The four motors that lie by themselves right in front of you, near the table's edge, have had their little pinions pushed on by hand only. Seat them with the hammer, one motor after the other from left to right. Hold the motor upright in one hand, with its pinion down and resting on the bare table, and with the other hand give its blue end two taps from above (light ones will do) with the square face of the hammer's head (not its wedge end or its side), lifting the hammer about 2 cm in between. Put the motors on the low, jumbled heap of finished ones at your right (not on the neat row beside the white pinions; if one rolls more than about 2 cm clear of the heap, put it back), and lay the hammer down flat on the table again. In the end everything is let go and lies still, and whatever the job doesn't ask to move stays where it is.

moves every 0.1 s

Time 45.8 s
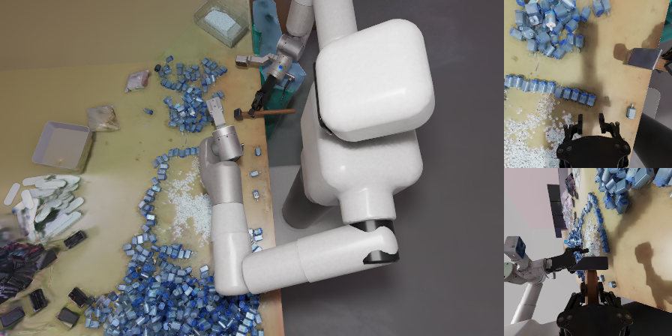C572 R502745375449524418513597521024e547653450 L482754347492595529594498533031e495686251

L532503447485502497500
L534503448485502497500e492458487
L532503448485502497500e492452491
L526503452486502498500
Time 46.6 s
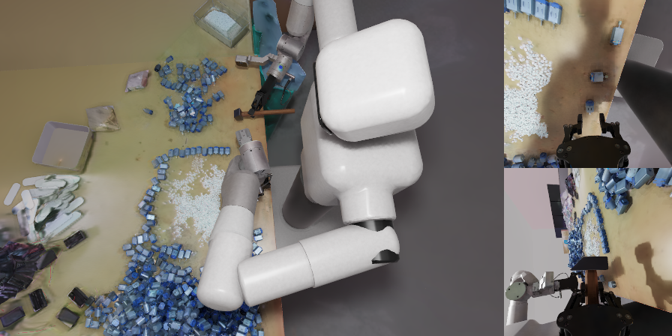C572 R502745375449524418513597521024e547653450 L506757313502600495596500529033e492661246

L500500496
hold
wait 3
L500508500
L500516499
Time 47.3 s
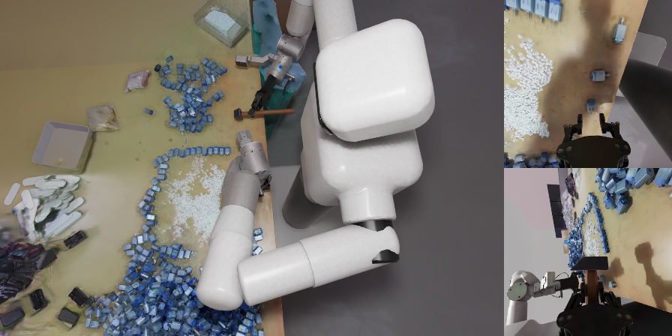C572 R502745375449524418513597521024e547653450 L505758313500600495596501529033e491661246

L503525498500501499500e498508507
L503530498e498508509
L501522497
L502513498
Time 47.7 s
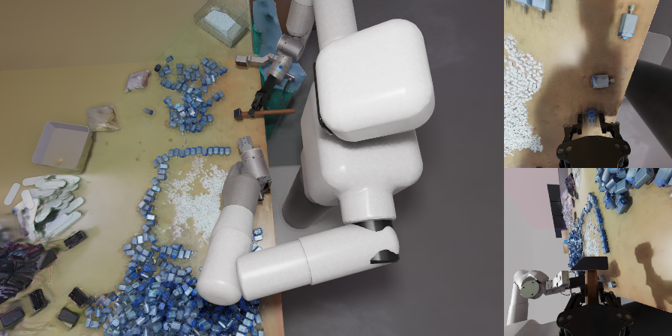C572 R502745375449524418513597521024e547653450 L506767312501600495596500528033e491664249

L501506500500501500476
L501503500500501500476e499496504
L500501500500500500484e499494504
L499500500500500500492
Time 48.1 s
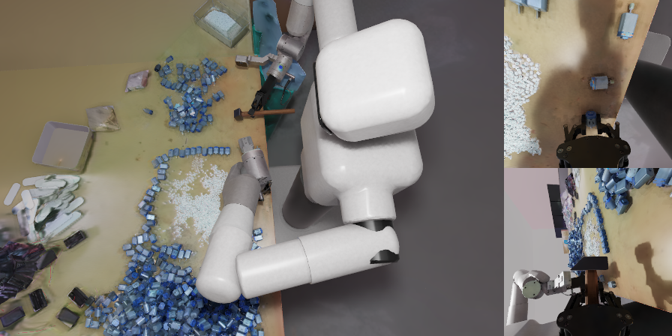C572 R502745375449524418513597521024e547653450 L506768312501600495596500527019e491663249

L500500500500500500492
L500500500500500500492
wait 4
L500497500503500501490
L500493501506500502490
L501489502513498503490
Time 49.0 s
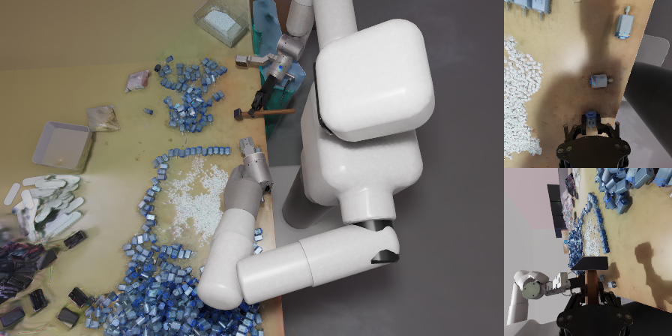C572 R502745375449524418513597521024e547653450 L506767313498600502596501527019e493663244

L500487505518497505490e515499456
L504490504524495506490e524507444
L505492504527494508490
L509496502528493507490
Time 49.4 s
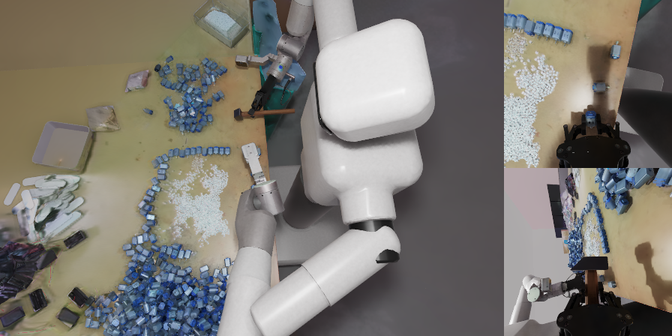C572 R502745375449524418513597521024e547653450 L504762317484592537594503533019e503667224

L509499504528493508490
R501500496500496500490 L510501503528492509490
R503499491499492500490 L511502503528492509490e551533463
R503499484498485500490 L511503502527492509490e550537471
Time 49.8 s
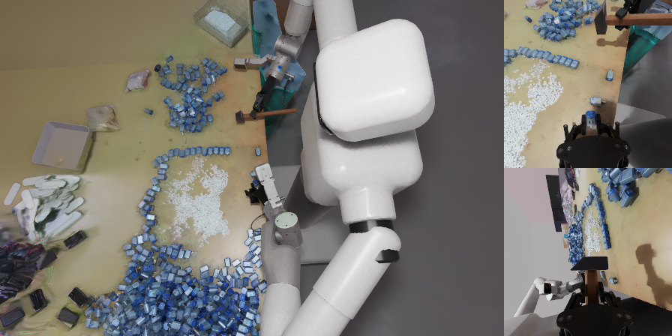C572 R504745372457524413512597521024e547655450 L506760321465563569591503542019e519677208

R505498477498480500490 L508505500526491509490
R505497470497475502490 L507505502526492511490
R507496465496470502490 L507506502525493512490e524543506
R505495463496469502490 L508508504522494511490e522544511
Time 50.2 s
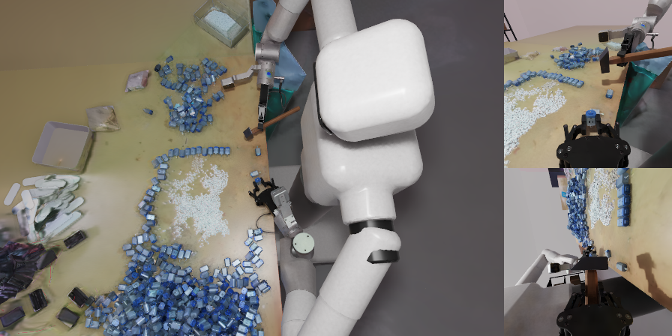C572 R509744362490521403506598520024e546662450 L507758323451529582586501551019e530691207

R503494462496470503490 L505509503519494510490
R503495461495473502490 L505511504513496507490
R503495459495475502490 L503513503508497504490
R503497457496481502490 L501511502504499502490
